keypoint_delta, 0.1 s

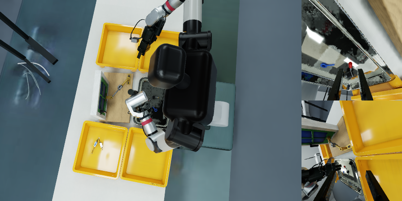R -67 1302 574, -37 71 -60, 37 71 60, 63. L -37 1413 280, 19 97 16, -63 0 78, 29. Camera 1457, 0 98 20, 100 0 0

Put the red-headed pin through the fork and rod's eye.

R500500500499497497502503503 L503509502503501496497500503
